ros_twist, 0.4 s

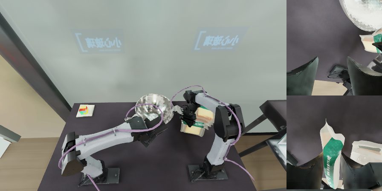R 284 -266 75, -19 17 -97, 93 -28 -23, 32. L 154 11 193, 46 -12 -88, 59 -70 40, 62. Camera -127 66 863, 66 -2 -75, -3 -100 0

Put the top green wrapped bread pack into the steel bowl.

right_twist: {linear: {x: -0.003, y: 0.002, z: 0.022}, angular: {x: 0.00, y: 0.00, z: 0.00}}
right_gripper: {position: 0.030}
left_twist: {linear: {x: 0.000, y: 0.000, z: 0.000}, angular: {x: 0.00, y: 0.00, z: 0.00}}
left_gripper: {position: 0.062}
